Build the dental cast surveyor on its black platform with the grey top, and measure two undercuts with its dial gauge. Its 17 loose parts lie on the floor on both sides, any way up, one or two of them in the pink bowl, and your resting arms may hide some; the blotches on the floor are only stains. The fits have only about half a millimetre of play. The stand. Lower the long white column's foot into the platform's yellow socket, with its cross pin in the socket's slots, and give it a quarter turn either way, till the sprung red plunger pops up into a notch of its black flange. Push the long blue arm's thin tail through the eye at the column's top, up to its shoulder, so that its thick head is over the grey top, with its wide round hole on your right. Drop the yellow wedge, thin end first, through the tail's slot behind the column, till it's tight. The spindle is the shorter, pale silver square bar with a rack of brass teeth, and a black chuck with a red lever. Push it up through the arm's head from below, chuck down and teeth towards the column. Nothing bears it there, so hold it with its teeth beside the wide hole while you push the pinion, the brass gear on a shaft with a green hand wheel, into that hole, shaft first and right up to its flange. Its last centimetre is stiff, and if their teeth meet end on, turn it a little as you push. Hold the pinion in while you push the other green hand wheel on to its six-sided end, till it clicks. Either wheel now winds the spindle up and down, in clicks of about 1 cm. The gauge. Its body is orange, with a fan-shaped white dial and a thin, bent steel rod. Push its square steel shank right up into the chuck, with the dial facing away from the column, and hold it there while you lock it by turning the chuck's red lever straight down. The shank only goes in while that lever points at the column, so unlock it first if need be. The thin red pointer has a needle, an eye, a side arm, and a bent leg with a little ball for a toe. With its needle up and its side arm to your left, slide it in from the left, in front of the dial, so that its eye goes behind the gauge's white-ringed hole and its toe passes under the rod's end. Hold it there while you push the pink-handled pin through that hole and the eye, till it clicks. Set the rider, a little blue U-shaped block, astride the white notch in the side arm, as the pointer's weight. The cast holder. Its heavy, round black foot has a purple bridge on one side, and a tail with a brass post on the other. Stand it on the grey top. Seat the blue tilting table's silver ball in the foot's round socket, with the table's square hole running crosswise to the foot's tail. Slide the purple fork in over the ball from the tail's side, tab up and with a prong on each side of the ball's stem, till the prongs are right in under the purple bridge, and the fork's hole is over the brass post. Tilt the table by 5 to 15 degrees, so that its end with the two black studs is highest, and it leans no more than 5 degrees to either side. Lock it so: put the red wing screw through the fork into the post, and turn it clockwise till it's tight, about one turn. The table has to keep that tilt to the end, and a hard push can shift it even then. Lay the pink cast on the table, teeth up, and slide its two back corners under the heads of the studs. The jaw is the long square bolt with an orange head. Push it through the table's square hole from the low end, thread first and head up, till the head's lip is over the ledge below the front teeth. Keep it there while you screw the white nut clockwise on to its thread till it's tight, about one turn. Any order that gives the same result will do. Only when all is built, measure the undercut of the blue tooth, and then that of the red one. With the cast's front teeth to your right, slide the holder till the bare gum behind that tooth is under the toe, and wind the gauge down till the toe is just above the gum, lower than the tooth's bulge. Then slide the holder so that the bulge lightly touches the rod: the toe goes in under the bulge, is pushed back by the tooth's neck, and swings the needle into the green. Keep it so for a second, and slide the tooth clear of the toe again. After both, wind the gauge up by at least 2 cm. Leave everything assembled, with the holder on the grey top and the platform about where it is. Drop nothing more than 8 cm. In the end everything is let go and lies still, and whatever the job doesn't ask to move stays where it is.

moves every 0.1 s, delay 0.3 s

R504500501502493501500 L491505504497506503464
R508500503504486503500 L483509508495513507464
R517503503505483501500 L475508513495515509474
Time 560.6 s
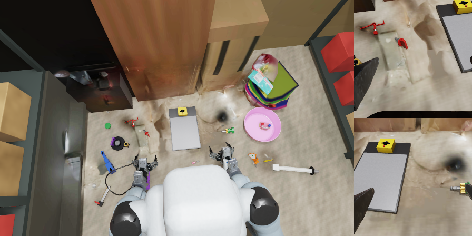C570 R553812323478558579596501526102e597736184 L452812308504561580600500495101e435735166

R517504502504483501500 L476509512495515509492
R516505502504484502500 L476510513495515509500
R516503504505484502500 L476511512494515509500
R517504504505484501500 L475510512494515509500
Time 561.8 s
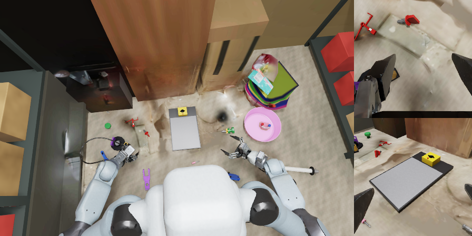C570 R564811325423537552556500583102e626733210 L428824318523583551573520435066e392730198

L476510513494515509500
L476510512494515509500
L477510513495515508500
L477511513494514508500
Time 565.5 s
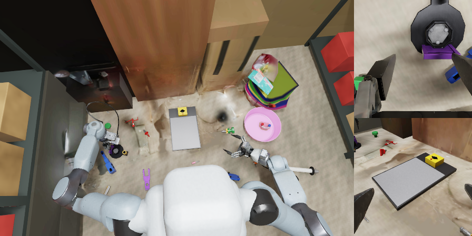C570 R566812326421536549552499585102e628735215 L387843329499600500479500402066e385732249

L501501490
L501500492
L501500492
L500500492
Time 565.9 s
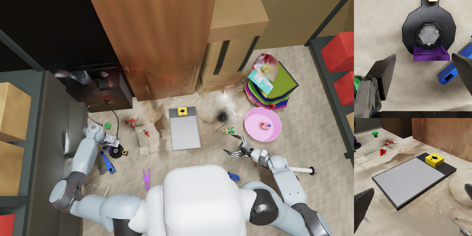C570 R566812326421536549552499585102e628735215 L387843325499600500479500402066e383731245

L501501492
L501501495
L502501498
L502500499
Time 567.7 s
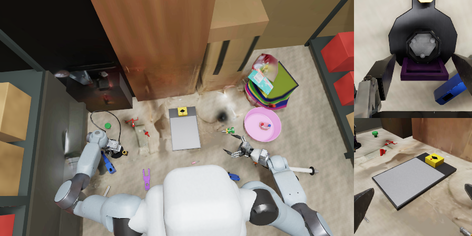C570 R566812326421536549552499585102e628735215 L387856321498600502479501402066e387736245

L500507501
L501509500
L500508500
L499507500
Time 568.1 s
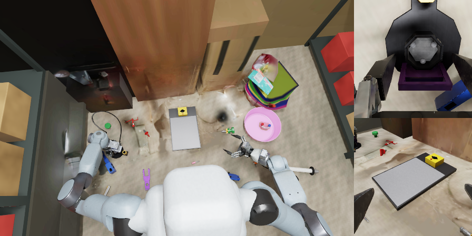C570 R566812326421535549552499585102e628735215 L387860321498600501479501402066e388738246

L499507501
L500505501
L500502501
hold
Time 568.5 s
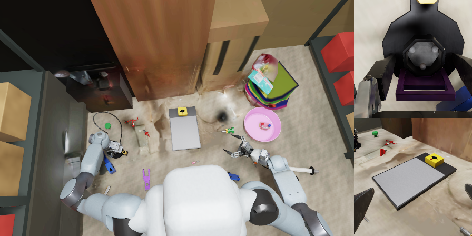C570 R566812326421535549552499585102e628735215 L387863321498600501479501402066e390739247

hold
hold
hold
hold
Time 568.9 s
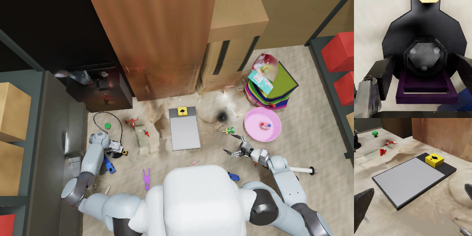C570 R566812326421535549552499585102e628735215 L387864321498600501479501402066e390740248

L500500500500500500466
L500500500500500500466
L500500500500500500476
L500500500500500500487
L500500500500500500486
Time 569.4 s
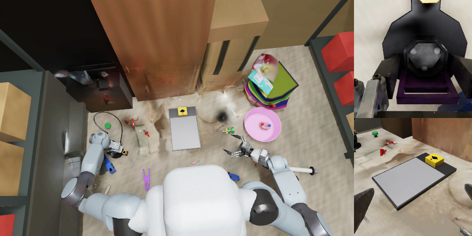C570 R566812326421535549552499585102e628735215 L387864321498600501479501402051e390740248

L500500500500500500486
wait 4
L500485500
L500470500
L510458505
L522455509501502500490
L536470510501504498490
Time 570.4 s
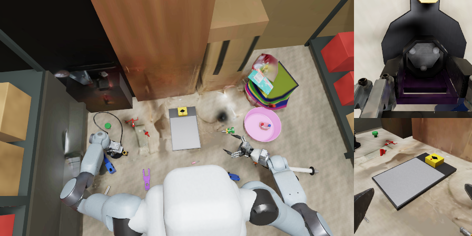C570 R566812326421535549552499585102e628735215 L387861320498600500479500402046e389738247

L540484510502504499490
L538490508501503500490
L526493506
L525493507501503499490
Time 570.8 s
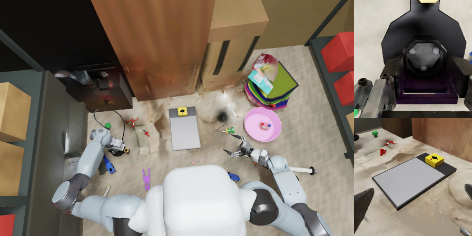C570 R566812326421535549552499585102e628735215 L396848322498600500477500403046e385734244

L527491508
L538490510501503499490
L528492509501503499490
L524492508501502500490
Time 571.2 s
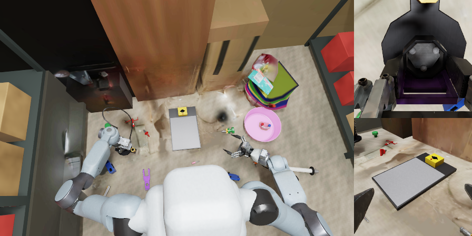C570 R566812326421535549552499585102e628735215 L407847323498600501474500404046e387736246

L526491508500502501490
L540491510500504499490
L528492509501503499490
L524493507501502500490e502499511
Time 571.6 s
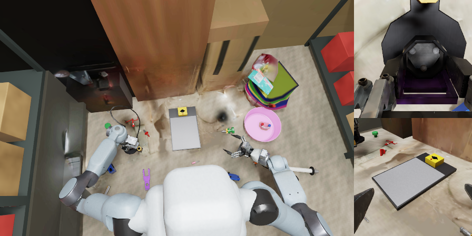C570 R566812326421535549552499585102e628735215 L418845325497600500471500404046e389738248

L527493507501502500490e504499515
L539491510501504499490
L528492508501503499490
L525493507501503500490
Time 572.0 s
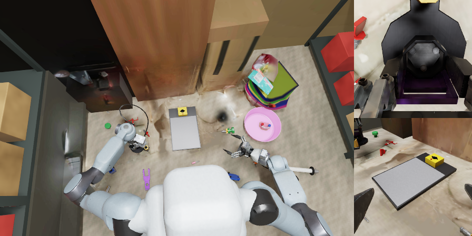C570 R566812326421535549552499585102e628735215 L429843327498600501467500406046e392741253

L527494508500503500490
L540493510500504499490e511502522
L526494508e505496518
L522495508501502500490
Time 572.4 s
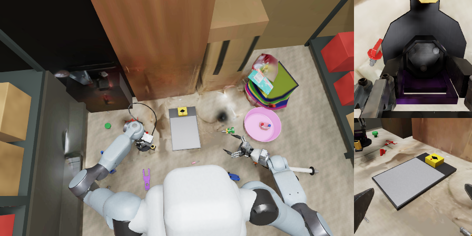C570 R566812326421535549552499585102e628735215 L440842329498600501463500407046e395743258

L528496508501503500490
L540495509501504499490
L526495507e508497518
L523496507500502500490e507494520
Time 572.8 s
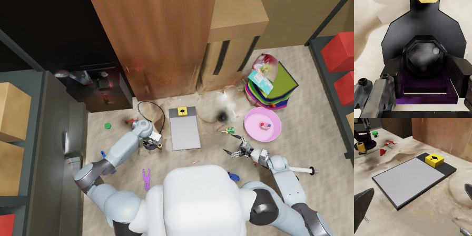C570 R566812326421535549552499585102e628735215 L452841331498600501459500409046e399743265

L526497510501504501490
L538497510501505499490
L526497506
L521499507500502500490e511495520
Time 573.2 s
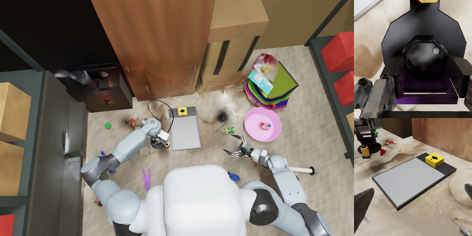C570 R566812326421535549552499585102e628735215 L464841333498600501455500411046e405744271

L526500509500503501490e516494525
L538499511501506500490
L526498508501504499490
L522502507501503500490
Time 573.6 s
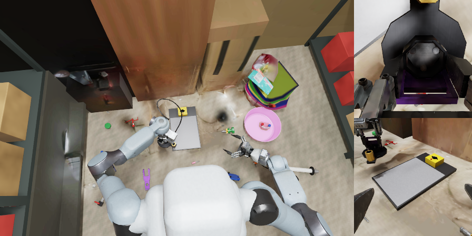C570 R566812326421535549552499585102e628735215 L475841335499600501451500413046e411745278

L526505510500504501490e521496520
L539505509500506499490e528495525
L524501509501504500490
L518505509501503500490
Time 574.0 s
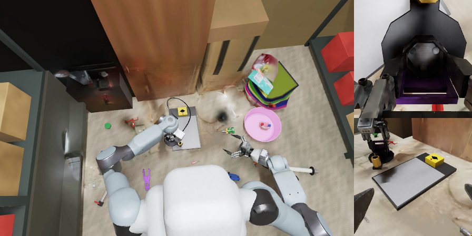C570 R566812326421535549552499585102e628735215 L486843338498600501446500416046e419746284

L523509509500505500490
L529508508500505499490
L523506508500504500490e521495514
L510503507e511492512
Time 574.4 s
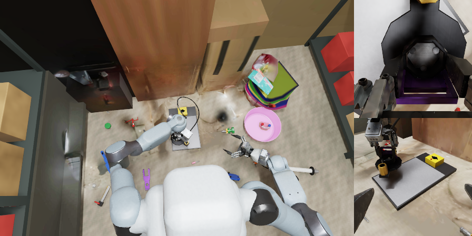C570 R566812326421535549552499585102e628735215 L497846340499600501440500420046e428745291

L504504506
L504507504
L506509502500501499490
L506508500
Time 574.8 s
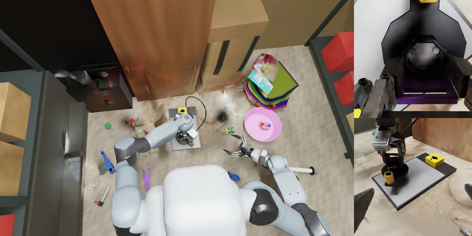C570 R566812326421535549552499585102e628735215 L504849342499600501436500423046e436744295

L504506500
L504505501
L505506501e505497504
L505506501500501500490e505497504
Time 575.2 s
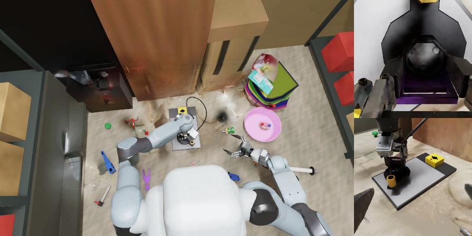C570 R566812326421535549552499585102e628735215 L505853343499600501436501423046e439745295

L502502502
L502498504
L502497503
L503497503
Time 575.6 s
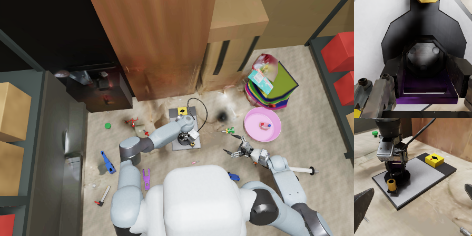C570 R566812326421535549552499585102e628735215 L506856342499600501435500424046e441745296

L503497503
L502497502
L502498502
L502498502
L502498502
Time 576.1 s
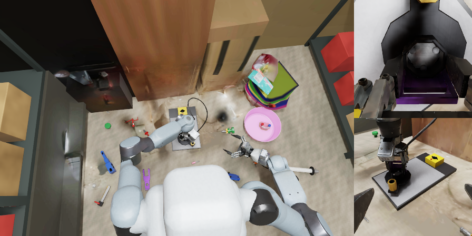C570 R566812326421535549552499585102e628735215 L506856343499600501435500424046e441745296

L502498502
L502498502
L502498502
L501498501
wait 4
L501504500
L501508500
L502509499
L501510497
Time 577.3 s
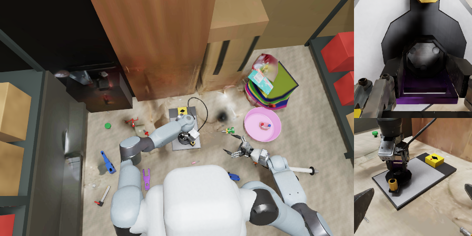C570 R566812326421535549552499585102e628735215 L507855344499600501435501424046e441745296

L501509497500500501490
L500509497
L500509497
L499506497
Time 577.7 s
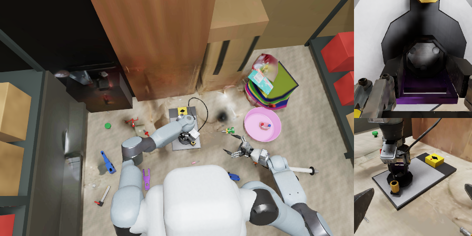C570 R566812326421535549552499585102e628735215 L508858344499600502435501424046e443746296

L499504497
L500502497
L500502497
L500502497
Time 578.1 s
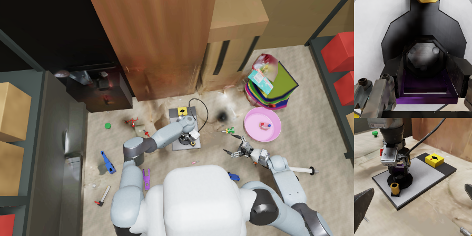C570 R566812326421535549552499585102e628735215 L508860344499600502435501424046e445746296

L500502497
L500502497
L500502498
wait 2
R503505491495505497495 L500501499500500500514
R507511481490511495495 L500501500500500500509
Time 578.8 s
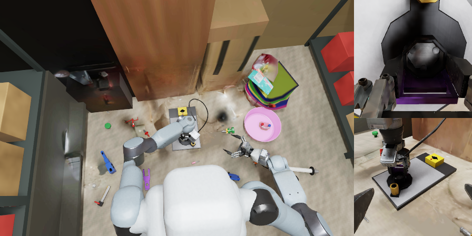C570 R566812326421535549552499585102e628734215 L507860344499600502435500424046e445746295

R506512473488512495500 L500501500500500500507
R505511474488512495500 L498501499
R505510476488513495500 L497491499
R505510476488513495500 L497481499
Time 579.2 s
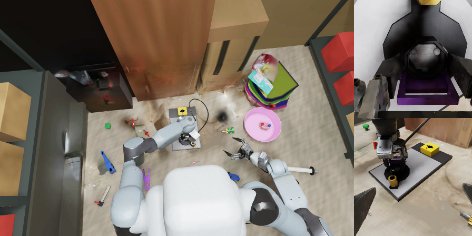C570 R569816322428544554561504579098e628730209 L508860344499600502435501424054e445746296

R504509477490511496500 L494471499500498498500
R504508480491510496500 L491467496500496495500
R504506485493508496500 L490472496500496496500
R504506484492509496500 L487476493501493492500
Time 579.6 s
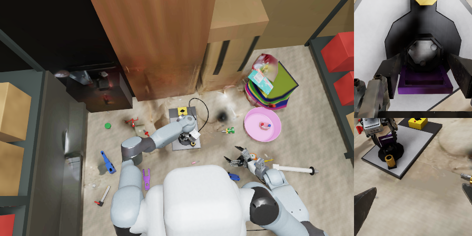C570 R572821312443559557576511564097e625723198 L508855343499600502435501424054e441745296

R506509481490511496500 L483476488501490488500
R502505485493507498500 L480486490500492492500
R503505486494507497500 L486485489499493491500
R507509483491511495500 L485479487499490488500
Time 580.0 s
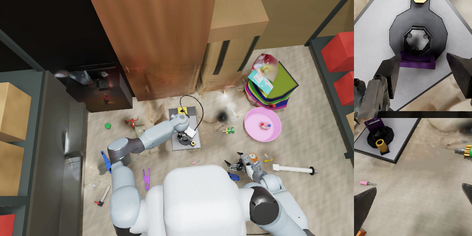C570 R574825305455570556585514551097e622720192 L503843342509600504443508418054e427743292

R502506486493508497500 L479487491500492493500
R500505486493508497500 L483486489500492492500
R505510480490511496500 L483481486500490487500
R500506485493507498500 L479489492500492493500
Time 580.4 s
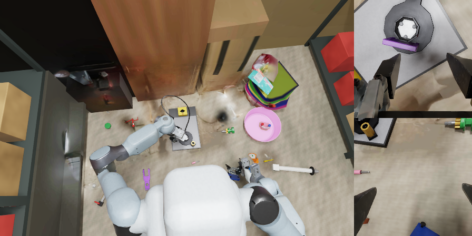C570 R577829298466578553591514538097e617718186 L495836338522597506455515412054e410741282

R502506487493507497500 L483489490500492492500
R506509482490511496500e492502495 L484483486500490487500
R503510478489513496500e491504495 L467485485499487487500
R504511478489512495500 L472484485500487487500
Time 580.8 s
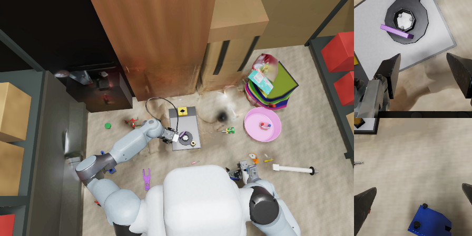C570 R579832292476585547596513525097e613719182 L489829335534593510468521408054e398739270

R503511478489513495500 L474485485500488487500
R504511480489513495500e495510502 L473487484499488487500
R503511481489513496500e518504515 L471489485499487487500
R506511479489511495500 L471491484500487487500
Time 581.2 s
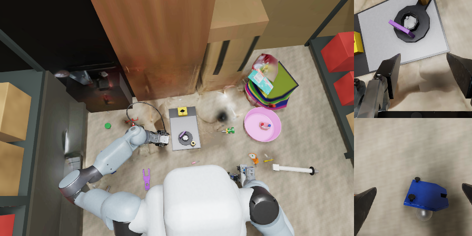C570 R582837282491593535600508505097e608722180 L480822330550585518490526404054e387733253

R502506488494506497500 L471493483499487487500
R498502498e519497513 L471495483499488487500
Re525493516 L471497485499488487500
L469500484498487488500
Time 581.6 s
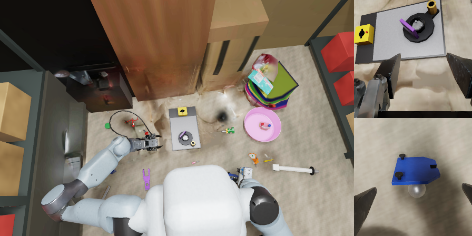C570 R584842274503598521599500486097e609725183 L470815326563572529513527405054e379723238

L468501484499487488500
Re520493514 L469501483499487488500
Re526491519 L469504483498487488500
L469505483498488487500
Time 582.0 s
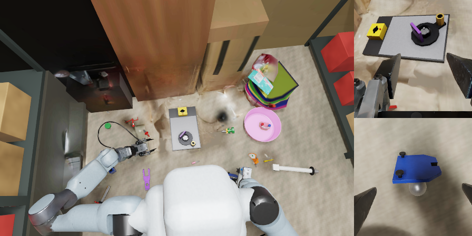C570 R584842274503598520599500485097e615723187 L460811321570558541535522409054e375713230

L479508487498493493500
Re518493516 L480509488498493495500e502502490
Re523491522 L482502491500492492500e502503489
L480507488499492493500
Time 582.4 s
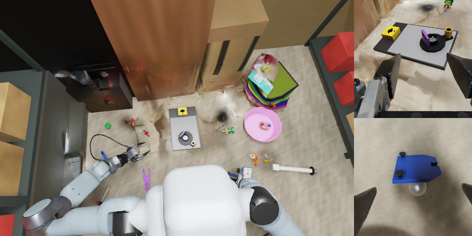C570 R584842274503598520599500485097e622721192 L450810316572545553553514416054e373709225

L487507492499496497500
Re513495514 L489505493499496497500
Re516493518 L490503494499496496500
L490506492498496496500
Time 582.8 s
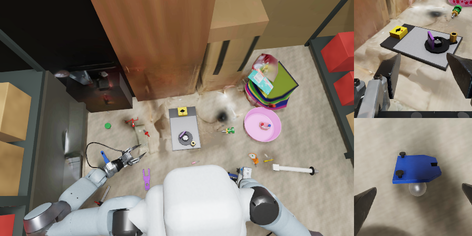C570 R584842274503598520599500485097e627719197 L444810314571537560562508422054e374710223

L491504493499497497500e503506490
L491504492499497497500e504506488
Re509496511 L490503494499496497500
Re510495513 L490504494499497497500
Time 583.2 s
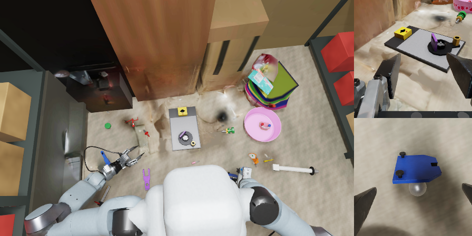C570 R584842274503598520599500485097e631717202 L441810312569533564567504425054e374710221

L494504495
L496504497e503504493
L498503497e502503493
L497503497
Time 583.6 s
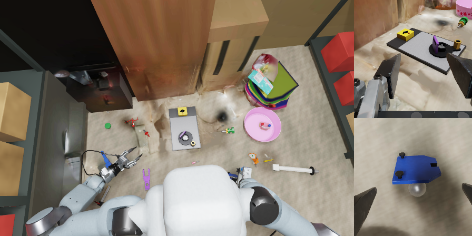C570 R584842274503598520599500485097e633717204 L439810311568530567570501428054e376712218

L498503497
L498503497
L498503497
L498503497
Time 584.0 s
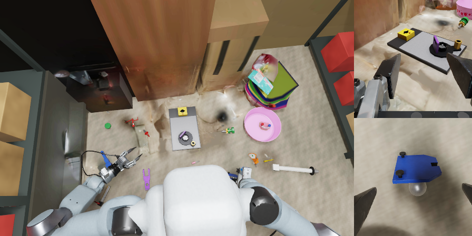C570 R584842274503598520599500485097e633716205 L438810311568530567570501428054e376713217

L498503497
L499502498
L499501499
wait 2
R501513501
R501527502
R501530503
R501526503501500500500
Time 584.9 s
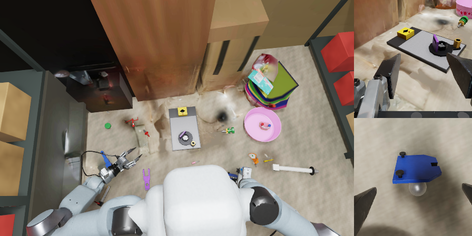C570 R584843274503598520599500485097e633717205 L438811310568530567570501428054e376713217

R500515503
R499514501
R499514503e499509508
R500514502e500509508
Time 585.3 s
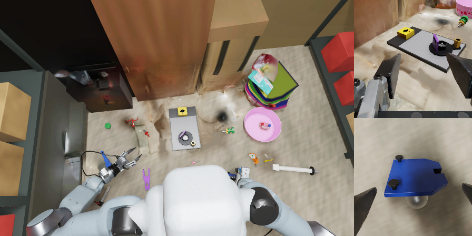C570 R585853275503598521599500486097e630724206 L438811310568530567570501428054e376713217

R500508501
R499507502
R498508502
R498508501
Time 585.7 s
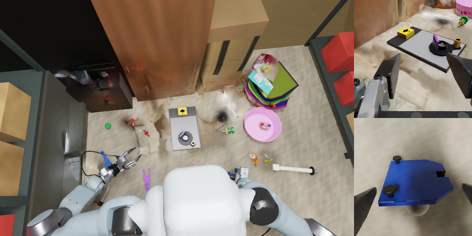C570 R585858276503598521599500486097e629727208 L438811310568530567570500428054e376713217

R499508501
R498508501
R499508501
R498505500
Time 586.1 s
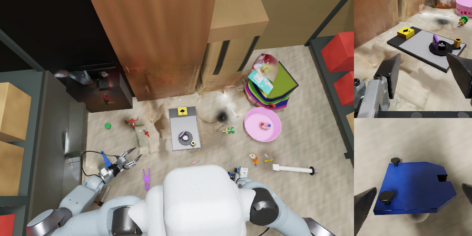C570 R585860277504598521599500486097e629729209 L438811310568530567570500428054e376713217

R498502500
R497500500e502500504
Re502499504
hold
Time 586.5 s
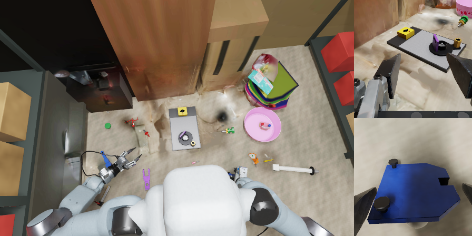C570 R585863277504598521599499486097e628730209 L438811310568530567570500428054e376713217

hold
hold
R500500500500500500465
R500500500500500500465
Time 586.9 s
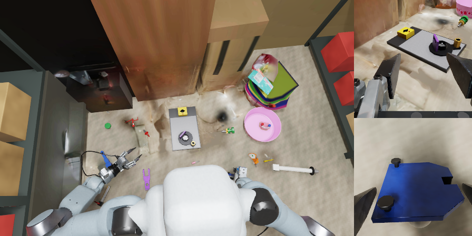C570 R585863277503598521599500486097e628730210 L438811310568530567570500428054e376713217

R500500500500500500474
R500500500500500500487
R500500500500500500487
R500500500500500500487
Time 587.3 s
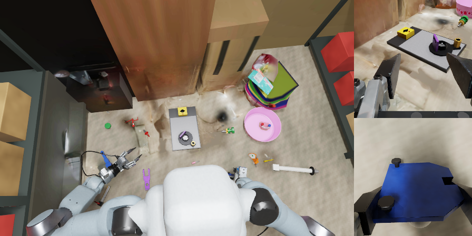C570 R585863277503598521599500486076e628730210 L438811310568530567570500428054e376713217

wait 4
R500484500
R500469501
R490460510503497502490
R481460517507494504490
R474474522509492505490
R472488523510492505490
